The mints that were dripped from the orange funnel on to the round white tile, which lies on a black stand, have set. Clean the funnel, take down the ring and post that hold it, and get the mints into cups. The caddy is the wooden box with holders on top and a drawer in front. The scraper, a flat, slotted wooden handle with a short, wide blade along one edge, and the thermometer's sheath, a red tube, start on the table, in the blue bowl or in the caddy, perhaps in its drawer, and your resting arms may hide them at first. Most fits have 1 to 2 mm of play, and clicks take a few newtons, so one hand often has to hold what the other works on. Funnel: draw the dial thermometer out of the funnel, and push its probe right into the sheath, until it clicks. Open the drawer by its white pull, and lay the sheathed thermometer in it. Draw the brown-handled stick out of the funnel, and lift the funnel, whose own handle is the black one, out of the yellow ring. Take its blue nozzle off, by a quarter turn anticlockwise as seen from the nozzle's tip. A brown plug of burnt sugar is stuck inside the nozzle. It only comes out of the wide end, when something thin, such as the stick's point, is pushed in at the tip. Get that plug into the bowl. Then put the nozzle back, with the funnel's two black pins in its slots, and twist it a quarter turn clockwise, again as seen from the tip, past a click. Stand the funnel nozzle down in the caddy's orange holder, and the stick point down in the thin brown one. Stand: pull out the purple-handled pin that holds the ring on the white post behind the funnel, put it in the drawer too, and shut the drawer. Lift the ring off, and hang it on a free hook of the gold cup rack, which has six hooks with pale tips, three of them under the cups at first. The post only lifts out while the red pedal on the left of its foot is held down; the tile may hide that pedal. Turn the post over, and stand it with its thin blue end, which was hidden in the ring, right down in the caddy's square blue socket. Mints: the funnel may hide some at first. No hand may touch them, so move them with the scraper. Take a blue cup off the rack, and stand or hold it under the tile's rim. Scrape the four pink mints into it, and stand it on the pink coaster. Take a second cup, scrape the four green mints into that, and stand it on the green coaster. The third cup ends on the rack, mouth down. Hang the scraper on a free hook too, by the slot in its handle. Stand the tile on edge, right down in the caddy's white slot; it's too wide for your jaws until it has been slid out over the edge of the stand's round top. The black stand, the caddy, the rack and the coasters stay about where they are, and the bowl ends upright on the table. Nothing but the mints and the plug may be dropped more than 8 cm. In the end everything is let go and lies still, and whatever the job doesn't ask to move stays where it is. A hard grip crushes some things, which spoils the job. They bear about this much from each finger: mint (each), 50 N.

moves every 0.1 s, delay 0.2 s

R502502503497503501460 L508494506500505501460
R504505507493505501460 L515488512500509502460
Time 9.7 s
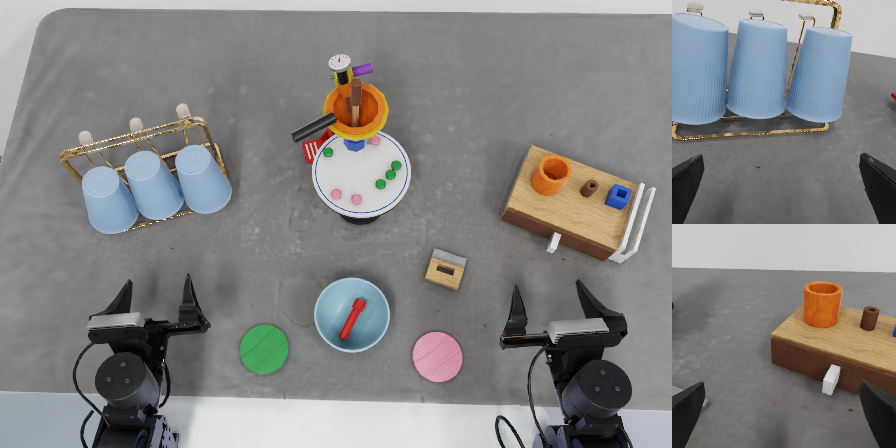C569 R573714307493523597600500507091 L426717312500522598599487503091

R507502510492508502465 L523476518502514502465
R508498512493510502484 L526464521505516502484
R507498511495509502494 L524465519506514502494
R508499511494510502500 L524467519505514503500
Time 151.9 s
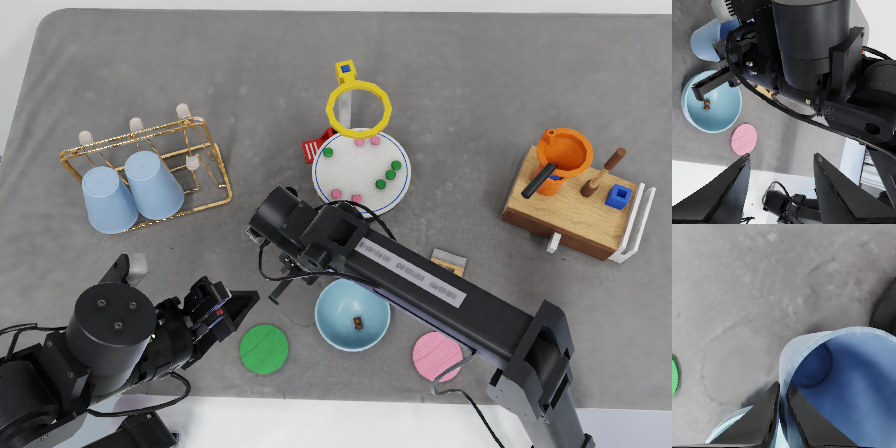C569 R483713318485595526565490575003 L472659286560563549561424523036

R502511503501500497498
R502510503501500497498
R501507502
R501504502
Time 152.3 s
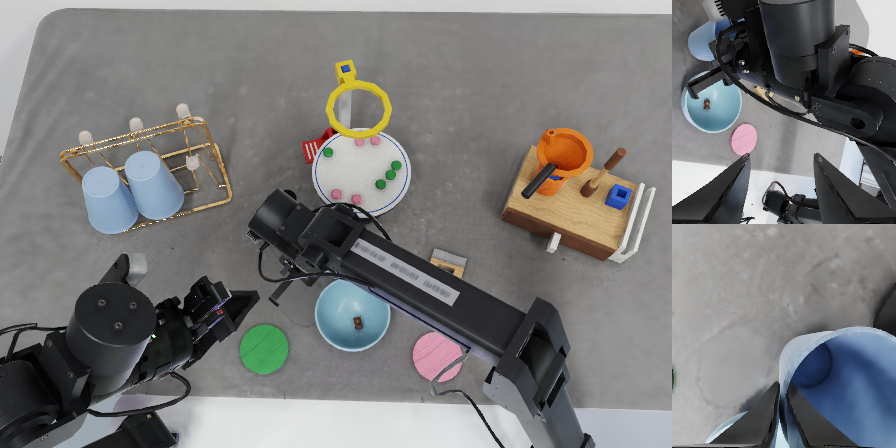C569 R483716319486596526565489575003 L472659286560563549561424523036

R502503501
R502503501
R501503501
R501503501
R501503501
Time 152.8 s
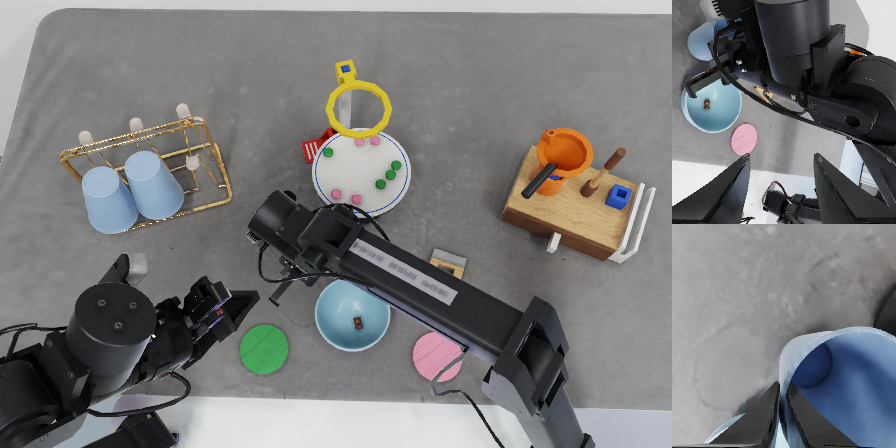C569 R483716319487596526565488575003 L472659286560563549561424523036

hold
hold
hold
hold
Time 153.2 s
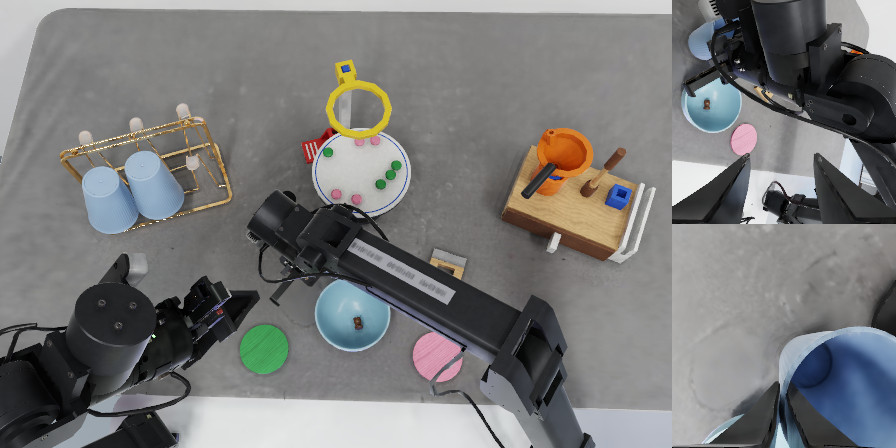C569 R484717319488596527565487575003 L472659286560563549561424523036

hold
R500506499499499501498
R500511499
R502509505
R504502512
R503500511
R503500508
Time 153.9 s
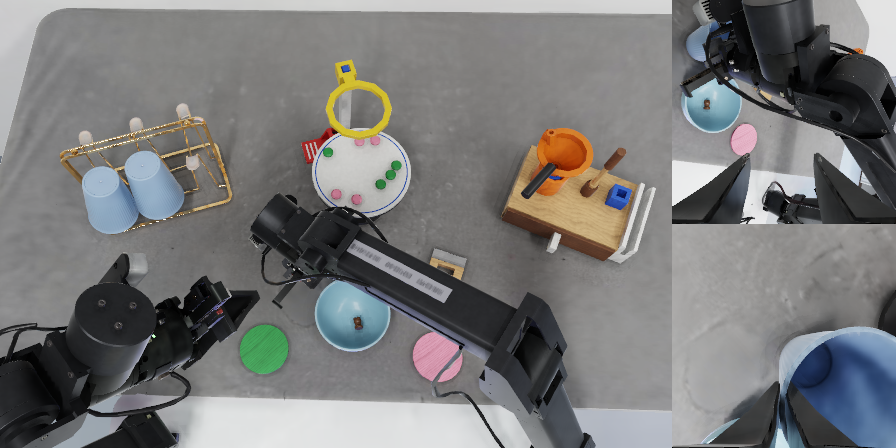C569 R484720320488596526564488576003 L472659286560563549561424523036

R502500508
R501500508
R501500508
R501500506
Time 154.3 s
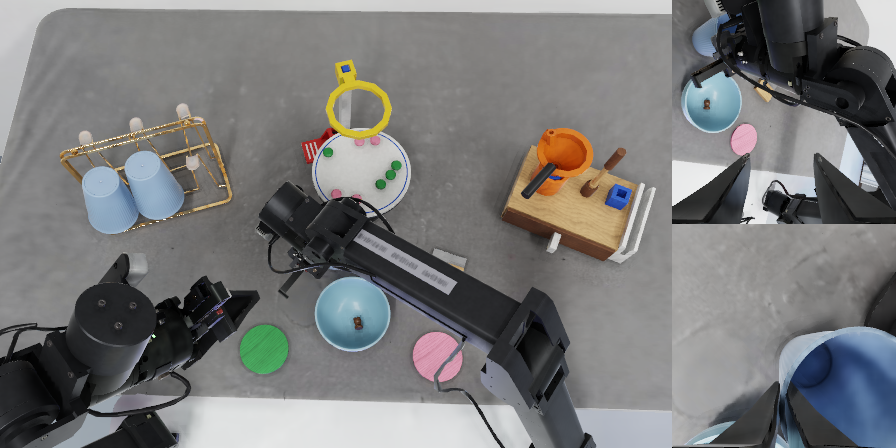C569 R486720323488596526564488576003 L472659286560563549561424523036

R502501506
R502501507
R501501506
R500501503
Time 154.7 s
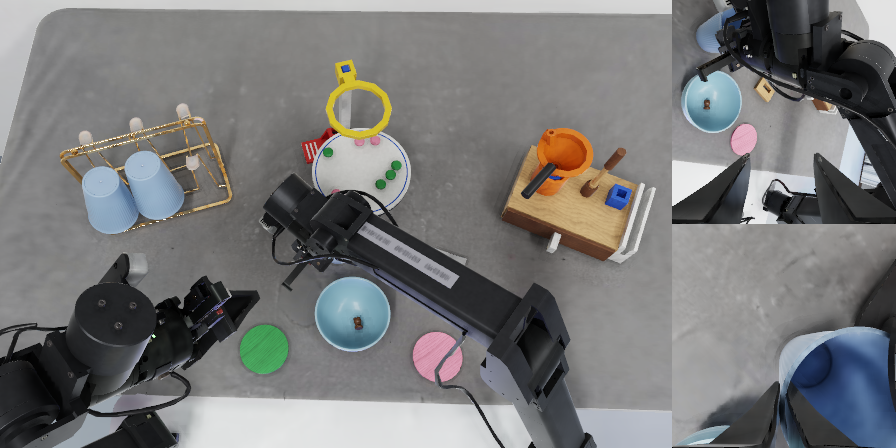C569 R488720326488596526564487576003 L472659286560563549561424523036

hold
R498501501499500502522
R498501501499500502522
R499501500499500501515
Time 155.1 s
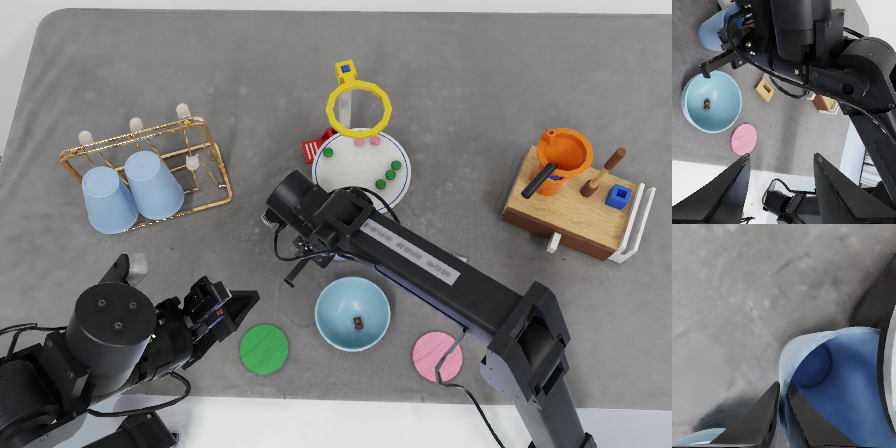C569 R488720327488596526564487576006 L472659286560563549561424523036

hold
hold
hold
hold
